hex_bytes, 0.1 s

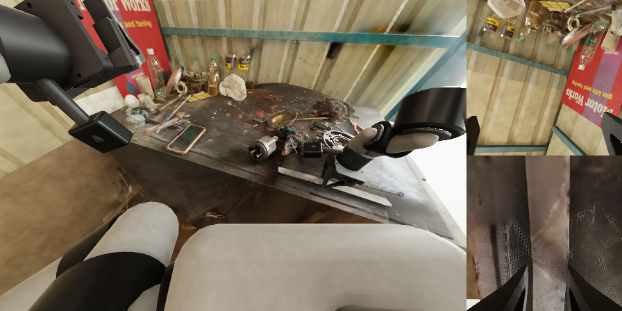R 277 349 238, -12 99 4, 36 1 93, 29. L -187 58 253, 2 34 94, -94 32 -10, 89. Base. Camera 373, 0 71 70, 100 0 0

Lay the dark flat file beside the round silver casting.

80881681A7FF812804FFF800800800800800800030800800800
